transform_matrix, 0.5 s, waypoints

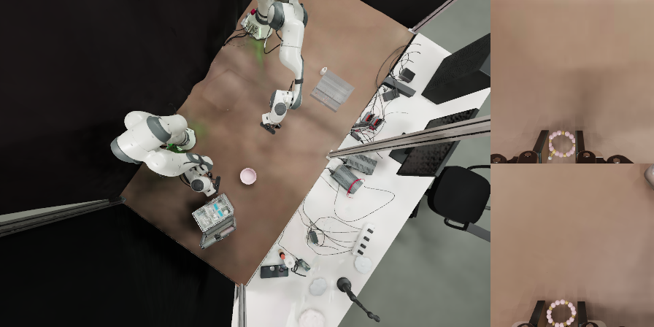R 332 -676 13, 0 0 -100, 39 -92 0, 29. L 473 -58 12, 0 0 -100, -100 4 0, 26. Camera 500 -452 1294, -2 3 -100, 82 57 0
right matrix: 0.920 0.392 0.003 0.332 0.392 -0.920 0.000 -0.676 0.003 0.001 -1.000 0.013; gripper: 0.029
left matrix: -0.041 -0.999 0.001 0.473 -0.999 0.041 -0.003 -0.058 0.003 -0.001 -1.000 0.012; gripper: 0.026

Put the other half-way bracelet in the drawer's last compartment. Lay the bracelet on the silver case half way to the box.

right matrix: 0.920 0.392 0.003 0.332 0.392 -0.920 0.000 -0.676 0.003 0.001 -1.000 0.023; gripper: 0.000
left matrix: -0.042 -0.999 -0.002 0.472 -0.999 0.042 0.003 -0.057 -0.003 0.003 -1.000 0.039; gripper: 0.000
